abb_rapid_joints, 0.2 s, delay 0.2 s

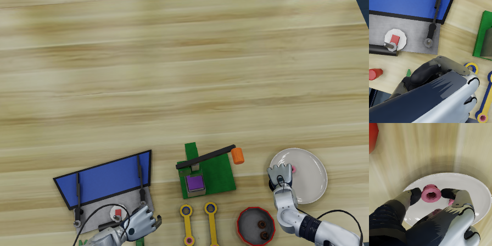R joints -50 -73 82 -21 -22 53 15, 305 -237 67, 0 -24 -97, 100 -1 1, 24, tips 12 76 135, 13 113 134, -1 78 86, -15 79 84, -29 84 78. L joints -28 114 -65 -38 56 -6 31, 196 170 137, 31 4 -95, 35 -93 7, 59, tips -10 64 136, -14 138 132, 4 82 83, 18 84 81, 32 88 73. Camera 71 45 1030, 43 0 -90, -5 -100 -2
T_ROB_R: MoveAbsJ [-49.8,-73.4,82.2,-20.7,-21.5,52.8,14.6], vmax, fine, tool0;
T_ROB_R: g_MoveTo 24.2;
T_ROB_R: Set_thumb [11.7,76.2,135.2];
T_ROB_R: Set_index [12.7,112.8,134.2];
T_ROB_R: Set_middle [-0.6,77.9,85.7];
T_ROB_R: Set_ring [-15.0,79.4,84.0];
T_ROB_R: Set_little [-29.4,83.9,77.8];
T_ROB_L: MoveAbsJ [-27.8,114.2,-65.4,-37.8,55.5,-5.7,30.8], vmax, fine, tool0;
T_ROB_L: g_MoveTo 58.6;
T_ROB_L: Set_thumb [-10.0,63.6,136.0];
T_ROB_L: Set_index [-13.9,137.9,132.0];
T_ROB_L: Set_middle [3.8,81.7,83.3];
T_ROB_L: Set_ring [18.0,83.7,80.8];
T_ROB_L: Set_little [31.9,88.1,73.4];

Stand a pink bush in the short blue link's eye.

T_ROB_R: MoveAbsJ [-50.1,-63.6,83.3,-21.8,-23.0,58.2,15.5], vmax, fine, tool0;
T_ROB_R: g_MoveTo 0.0;
T_ROB_R: Set_index [12.7,112.7,134.2];
T_ROB_L: MoveAbsJ [-27.6,114.7,-65.9,-37.4,54.3,-6.4,30.4], vmax, fine, tool0;
T_ROB_L: g_MoveTo 62.2;
T_ROB_L: Set_thumb [-9.9,63.9,136.0];
T_ROB_L: Set_index [-13.8,137.6,132.0];
